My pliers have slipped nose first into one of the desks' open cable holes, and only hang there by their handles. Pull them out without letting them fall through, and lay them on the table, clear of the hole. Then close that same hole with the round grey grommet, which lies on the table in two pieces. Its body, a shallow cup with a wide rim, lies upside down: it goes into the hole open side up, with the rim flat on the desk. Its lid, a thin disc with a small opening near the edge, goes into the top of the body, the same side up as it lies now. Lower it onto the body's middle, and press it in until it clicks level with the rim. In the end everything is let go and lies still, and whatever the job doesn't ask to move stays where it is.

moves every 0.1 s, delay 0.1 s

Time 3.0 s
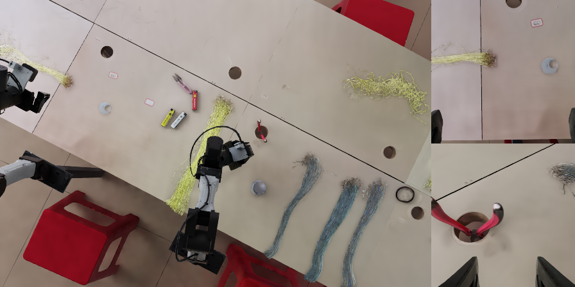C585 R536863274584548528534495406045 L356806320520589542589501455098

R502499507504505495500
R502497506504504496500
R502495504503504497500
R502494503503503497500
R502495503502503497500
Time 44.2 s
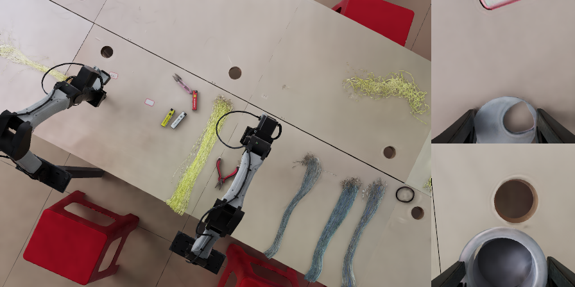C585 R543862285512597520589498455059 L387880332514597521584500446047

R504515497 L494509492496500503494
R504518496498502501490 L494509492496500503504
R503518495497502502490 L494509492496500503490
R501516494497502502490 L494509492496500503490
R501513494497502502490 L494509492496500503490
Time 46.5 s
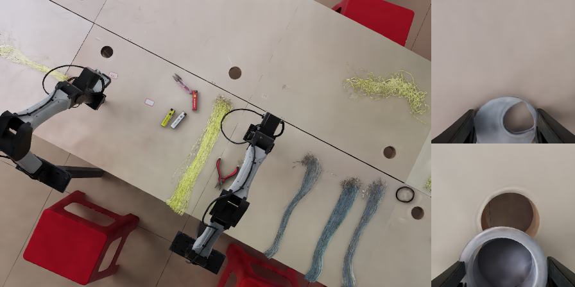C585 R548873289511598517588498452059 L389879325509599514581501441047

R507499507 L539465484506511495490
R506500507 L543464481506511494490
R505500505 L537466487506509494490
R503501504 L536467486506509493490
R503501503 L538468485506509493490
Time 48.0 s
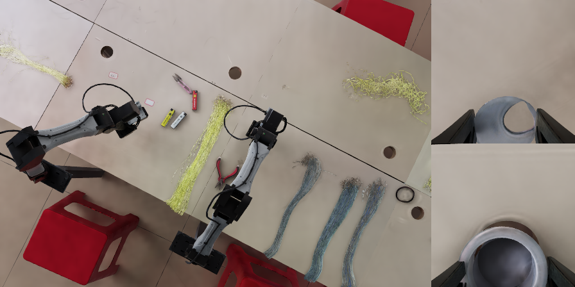C585 R550877292512598517588498452059 L423873298516598510549500413047

R503500503501500499490 L536485479502510494490
R503500503 L537487478502510495490
R503501503 L543489475502512495490
R502501502 L537488478502510495490
R502502502 L535488478501510495490
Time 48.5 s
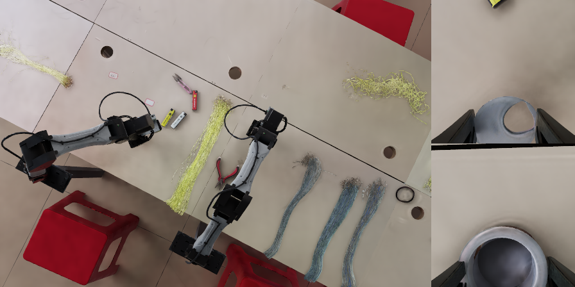C585 R550877293512598518588498452060 L435875288517598508537500407047

R501503501 L533488481501510495490
R501503501501500499490 L535488481501510494490
R500504500 L532489481501510494490
R500502500 L524487485501508495490
R501498501 L520489491501506494490
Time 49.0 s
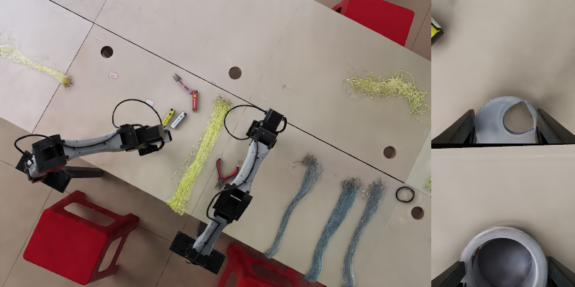C585 R550879293512598518588498452060 L442878282518598506529501404047

R501497500 L516492495501504494490
R501497500 L515494495501504494490
R500497500 L515496496501504494490
R500497500 L515497496501504494490
R500498500 L513496495501504495490
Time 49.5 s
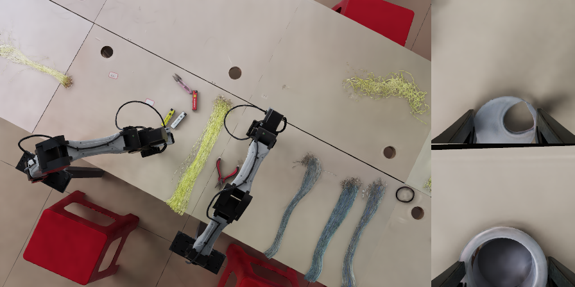C585 R550879293513597518588498452060 L443880282518598506528501404047

R500498500 L512498495501504495490
R500498500 L512501495501504495490
R500498500 L512501495501504495490
R500498500 L512501495501504495490
R500498500 L512501495501504495490
R500498499 L512501495501504495490
R500498500 L512501495501503495490
R500498500 L512501495501503495490
R500498500 L512501495501503495490
R500498500 L512501495501503495490
R500498500 L512501495501503495490
R500498500 L512501495501503495490
L512501495501503495490
L512501495501503495490
L512500495501503495490
L512501495501503495490
L512500495501503495490
L512500495501503495490
R500498500 L512500495501503495490
R500498501 L512500495501503495490
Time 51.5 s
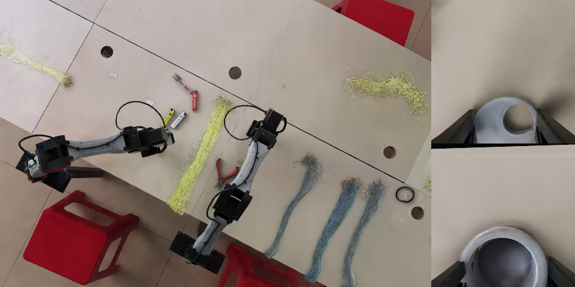C585 R550879293513598518588498452060 L443880282518598506528501404047

R500498501 L512500495501503495490
R500498501 L512500495501503495490
R501498501 L512500495501503495490
L512500495501503495490
L512500495501503495490
L512500495501503495490
L512500495501503495490
L512500495501503495490
R500498501503499498490 L506500497500502497490
R500498501505499497490 L500499500500500500490
R500499501508500496490 L500500500500500500520
R501500501509500495490 L501500498500501500520
R501502501509500495490 L500489497500501500514
R501503502508499496490 L500478497
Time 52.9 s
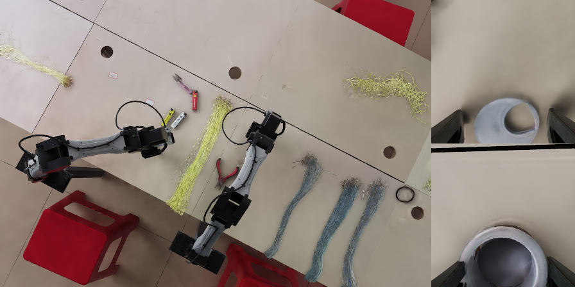C585 R550877292517595526587498452060 L443880282518598507528501404065

R501504502506500497490 L488471503500497500500
R501504502504500498490 L479465510500494498500
R501505502 L483465511501494496500
R501505502502499499514 L479462516502492494500
R501505502501499499513 L478464518502491492500
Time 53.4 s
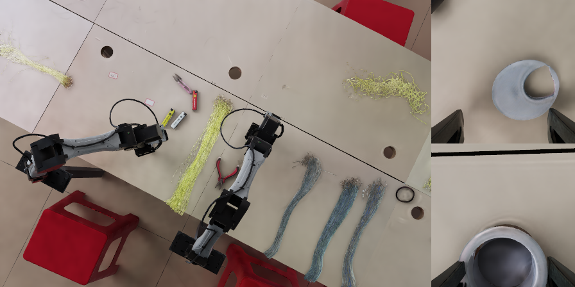C585 R550877292519594530587498452060 L435877284513599506534501406065

R501504501501500500512 L471467520502489493500
R501503501 L484470517503491492500
R500496500 L487469517504491491500
R499487499 L483471517504491491500
R498480499 L474470521504489492500
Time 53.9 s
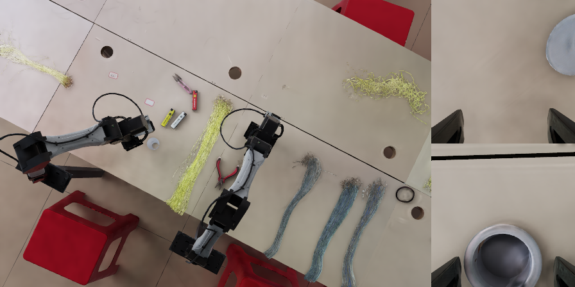C585 R550877292519593531587498452071 L422874290511599507545501410065

R488476498499497500500 L471467527504488491500
R478472499499494500500 L473467527505488491500
R470473498499492500500 L471469525505489492500
R458480496497490501500 L471471523505489492500
R451489493495488501500 L470472523504489493500
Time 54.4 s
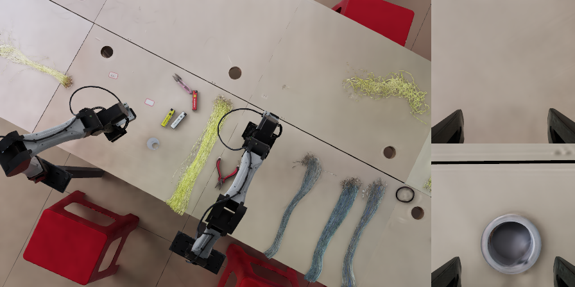C585 R545867292519592533589497455071 L406869299512599510560501420065

R448494491494487502500 L469473523504490493500
R464498492495491502500 L481476516504494494500
R466495493496491501500 L479477514504495495500
R464493493496491501500 L477477515504495495500
R455492491496489501500 L468475519504492495500
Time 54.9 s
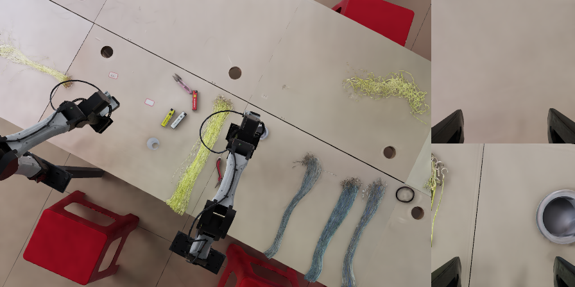C585 R530865290514594532594497467071 L394866307512598514571501430065

R464493494497491501500 L478476514504495495500
R462494493496490501500 L492480506504500495500
R463496492496490501500 L503484500503503496500
R456497489495489502500 L505485498503504496500
R450497489495488502500 L506485498503504495500
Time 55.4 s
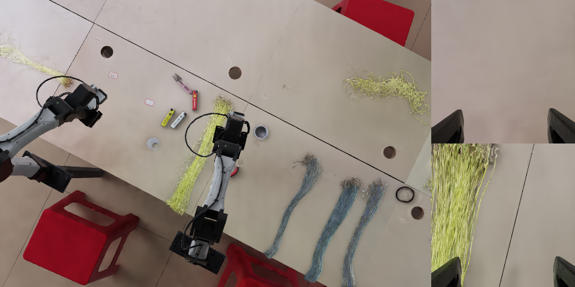C585 R515862289510594532598496478071 L386863311511598515576501435065

R448497491495487501500 L506484499504503495500
R450498490495487501500 L505486500503503496500
R452501489495488501500 L504490500502502497500
R453502488494488501500 L504496500
R453503488495489501500 L503498500
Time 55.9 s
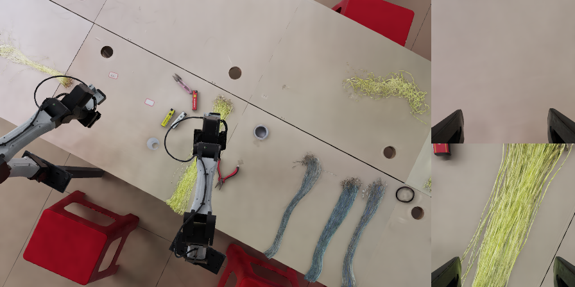C585 R496860288505595530600497495071 L387860310515597517575500433065

R453504489495489500500 L503498501
R453506488495489500500 L502498502
R454506489495489500500 L502498502
R455508489495490500500 L502498502
R456510488495490500500 L502497502
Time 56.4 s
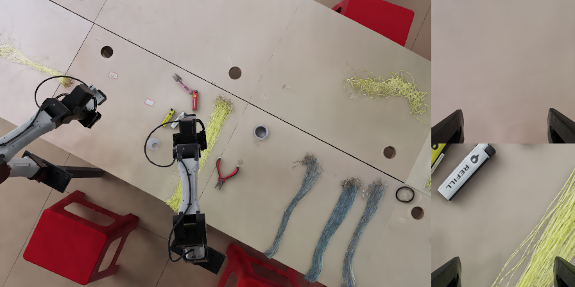C585 R477861286500596529599497512071 L387860310515597517574500433065

R456513488494490500500 L501498502
R470513490495494500500 L501498502
R470515490494494499500 L501499502
R467518491494494499500 L501499502
R462520491494492499500
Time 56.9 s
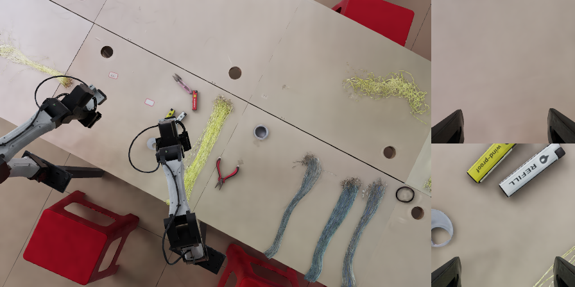C585 R463862284496596528597497523071 L388860310515597517574500433065

R467520492494493499500
R472518495494495499500
R478514498496496499500
R479513499496497499500
R480512498496497499500
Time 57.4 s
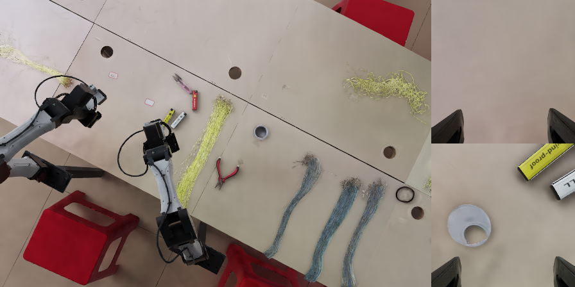C585 R452866281494597525595497532071 L388860310516597517574500433065

R481511499496497499500
R485511498496498499500
R488511498496498499500
R489512497496498499500
R488512497496498499500
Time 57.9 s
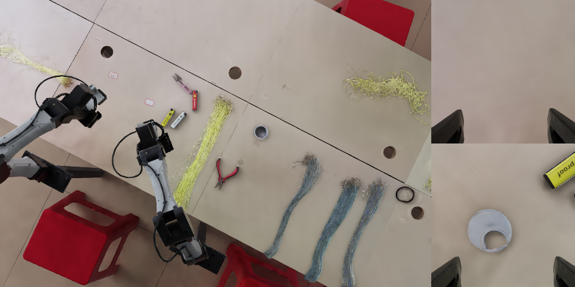C585 R446866281493597524593497536071 L388860311516597518574500433065

R487512498496498499500
R490511499496498499500
R493510499496499499500
R496509499496500499500
R497509498496500498500
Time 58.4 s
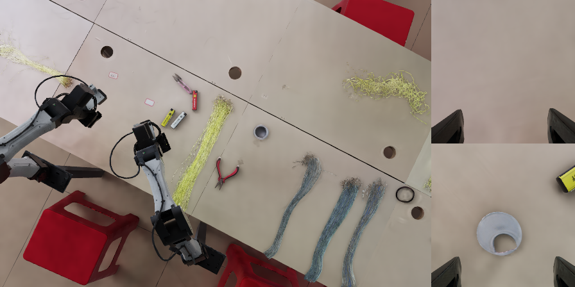C585 R444867281493597524593497538071 L388860311516597518574500433065

R497510498496500498500
R497510498496500498500
R497509497496500499500
R499506497
R499501498
hold
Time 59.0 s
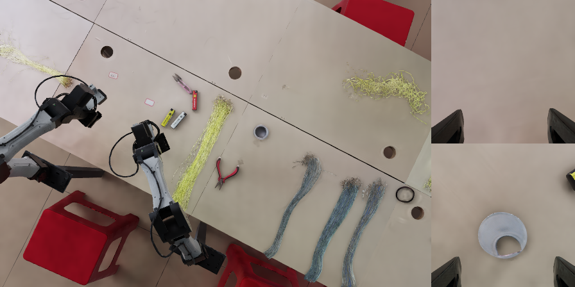C585 R443870280494598520592498538071 L388860311516597518574500433065

hold
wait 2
R498507503
R497514505
R496520507500500500492
R495521509501500500492
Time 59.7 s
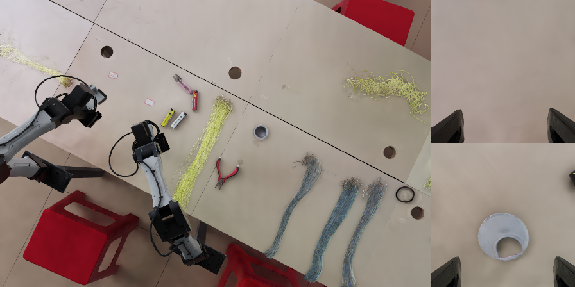C585 R443873280495598519592498538068 L388860311516597518574500433065

R496515509
R496510508
R497507506503500501500
R498507505
R499509503
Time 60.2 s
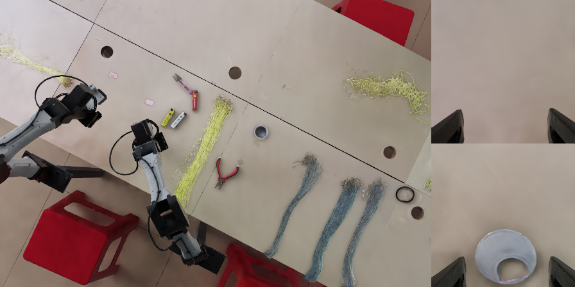C585 R442876282494598520592498538064 L388860311516597518574500433065

R501512499
R502515496498500499500
R503514494
R503513495
R502510495
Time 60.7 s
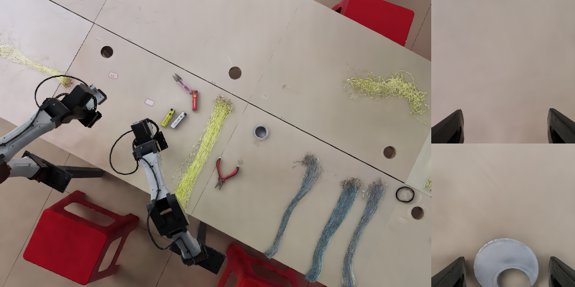C585 R441879283494598520592498538064 L388860311516597518574500433065

R502509495
R502509495
R502509495498500499493
R503510494498500499493
R503510493498500499491
R503510493497500499494
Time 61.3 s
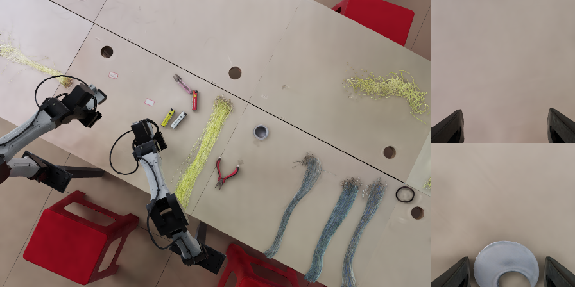C585 R441878283494597522593498538055 L388860311516597518574500433065

R503510492497500499492
R504511491496500499495
R504511491496500498491
R505511490495500498493
R505511490495500498460
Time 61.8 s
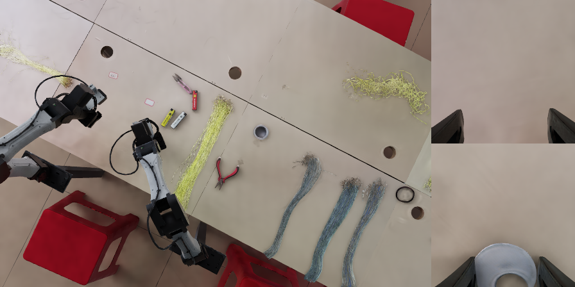C585 R441878284493597522593498538047 L388860311516597518574500433065

R505511490495500498460
R505511490495500498460
R505511490495500498490
R505511490495500498490
R505511490495500498490
R505511490495500498490
R505511490495500498490
R505511490495500498490
R505511490495500498490
R505511490495500498490
R505511490495500498490
R505511490495500498490
R505497492495500498490
R504484494495500498490
R516475497496503498490
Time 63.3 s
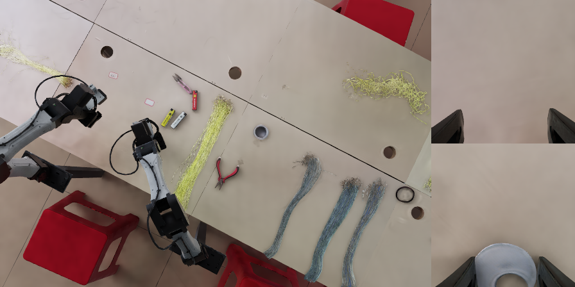C585 R441878283494598521593498538047 L388860311516597518574500433065

R526467501498506499490
R536467505501509500490
R545465508504511501490
R547461510506512502490
R546462508507512502490
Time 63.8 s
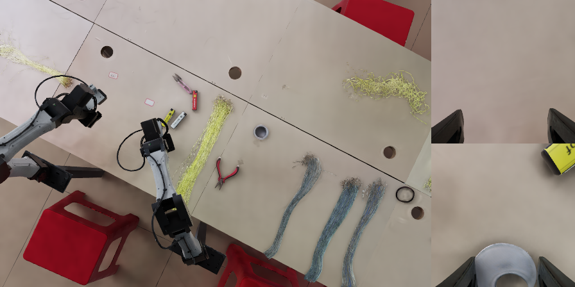C585 R455875281498599514596498528047 L388860311516597518574500433065

R544466506506511501490
R544469505506511501490
R545471505505511500490
R546470505505511500490
R545470505506510500490
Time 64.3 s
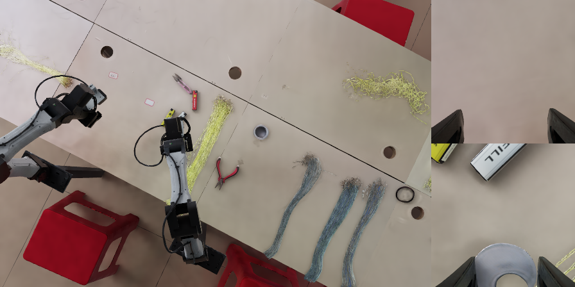C585 R472871282500599516599498512047 L388860311516597518574500433065

R545471505506510500490
R546471505506510500490
R545473504506510500490
R546474505506510500490
R546473506507509500490
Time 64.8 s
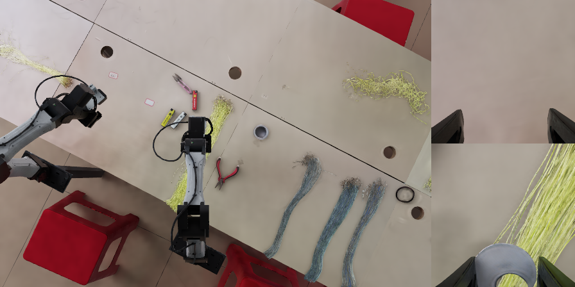C585 R491869282503599515600498495047 L388860311516597518574500433065

R545472507507509499490
R546473509507509499490
R547474511507509498490
R547477511507509498490
R547484509505509499490
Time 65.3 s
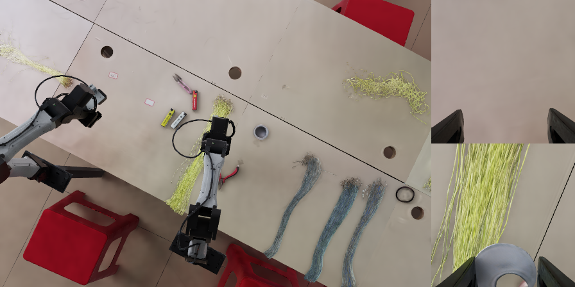C585 R509866283506598518598497480047 L388860311516597518574500433065

R548491507503509499490
R548493507503509499490
R548493506503509499490
R548491507503509499490
R548491508504509498490
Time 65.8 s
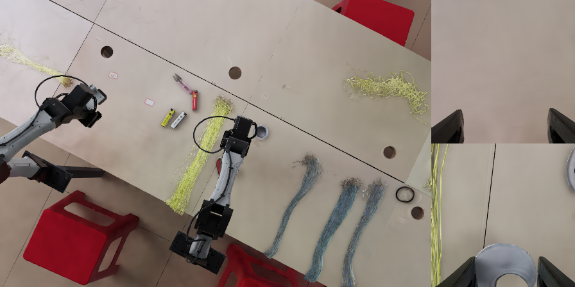C585 R527868283509598516594497465047 L388860311516597518574500433065

R545491507503508498490
R539492505503507498490
R533491505503506498490
R528490504503505499490
R524489505503505499490
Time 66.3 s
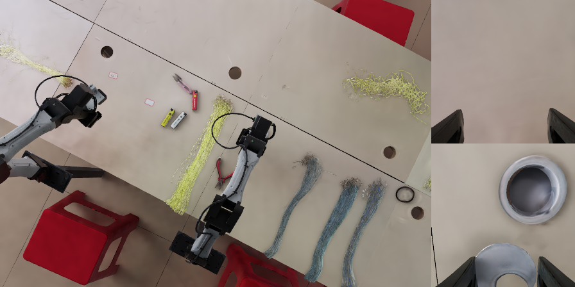C585 R540870284510598515590497456047 L388860311516597518574500433065

R519488505503503498490
R514491504503502498490
R510494504503502498490
R510496504503502498490
R511499504503502498490
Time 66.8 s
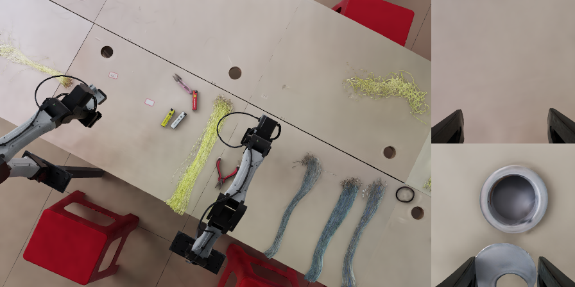C585 R543871284511598516589497454047 L388860311516597518574500433065

R511500504503502499490
R511501503503502499490
R510499503502502499490
R509496503502502498490
R508494503503501498490
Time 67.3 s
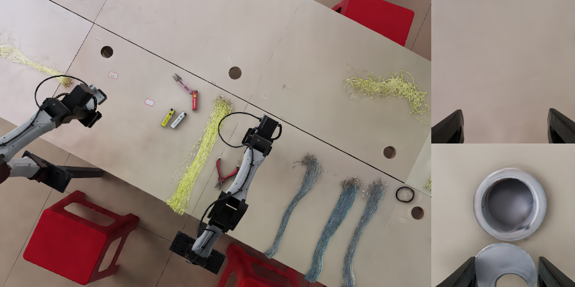C585 R544874284511598515588497453047 L388860311516597518574500433065

R508492504503501498490
R508491504503501498490
R508491503503501498490
R507491503503501499490
R506491504503501499490
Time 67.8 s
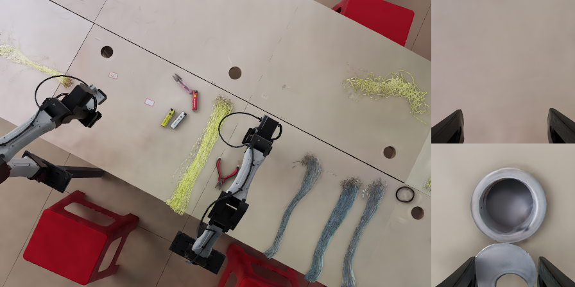C585 R545874284511598515588498452047 L388860311516597518574500433065

R504491504
R502492504
R501493504
R500495502
R500495502
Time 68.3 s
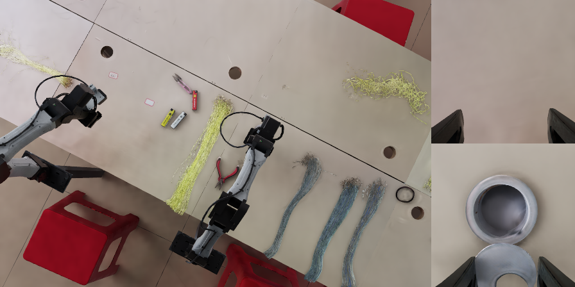C585 R547872285512598517588498452047 L388860311516597518574500433065

R500497500
R500497500
R499497500
R500497500
R500497500
R500497500
R500497500
R500497500
R500498500
R500498500
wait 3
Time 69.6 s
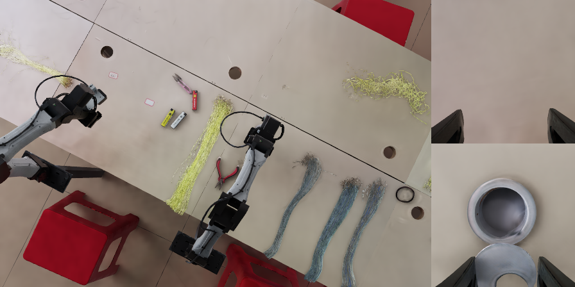C585 R547872285512598517588498452047 L388860311516597518574500433065

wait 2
R503503507
R507506514
R507507514
R506520511497500501490
R502532504493500504490
